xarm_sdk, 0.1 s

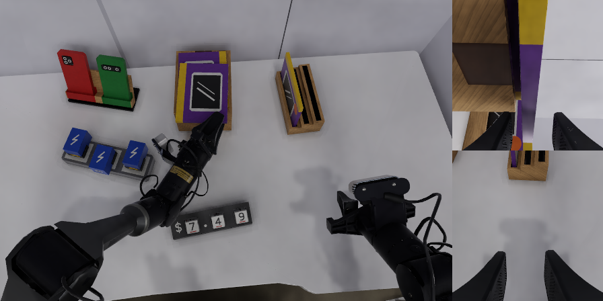R 247 -275 164, 69 8 -72, 11 -99 -1, 29. L 442 -40 112, 82 -57 1, 0 2 100, 30. Camera 100 -34 799, 37 -3 -93, -7 -100 0
right.set_servo_cartesian([247.3, -274.6, 163.8, -179.4, -43.8, 6.1])
right.set_gripper_position(248)
left.set_servo_cartesian([442.4, -39.9, 111.6, 89.5, 0.7, 55.6])
left.set_gripper_position(258)

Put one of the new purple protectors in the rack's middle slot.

right.set_servo_cartesian([247.4, -274.8, 163.8, -179.5, -43.7, 6.1])
right.set_gripper_position(259)
left.set_servo_cartesian([451.1, -43.0, 109.6, 90.2, 0.0, 55.3])
left.set_gripper_position(255)
